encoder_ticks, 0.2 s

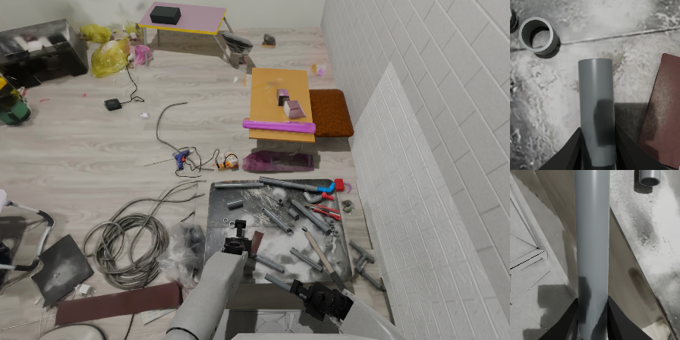R joints 17 -29 39 84 14 -30 23, 219 -124 72, 14 29 -95, 89 -45 0, 21. L joints -2 7 -24 -56 21 28 -12, 423 125 22, 39 -4 -92, -10 -99 0, 25. Torso joints -418. Base. Camera 160 58 1083, 50 1 -86, 1 -100 0
2239,1712,2495,3008,2211,1707,2304,21,2025,2126,1776,1408,2291,2361,1907,25,-418,0,0,2048

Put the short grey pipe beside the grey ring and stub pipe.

2239,1712,2495,3008,2211,1707,2304,0,2016,2128,1777,1370,2291,2371,1905,0,-418,0,0,2048
